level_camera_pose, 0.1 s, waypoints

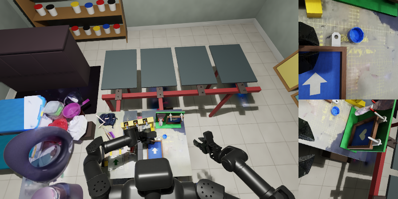R 340 1119 262, -19 82 54, 94 0 33, 29. L 15 1329 300, 50 86 1, 4 -1 -100, 12. Camera 1351, -2 88 48, 100 2 0
R585780315481582554594500533029 L504832325550586501504499400012

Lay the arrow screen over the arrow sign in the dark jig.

R585780316480582553594501533030 L501825325550587502504499400002
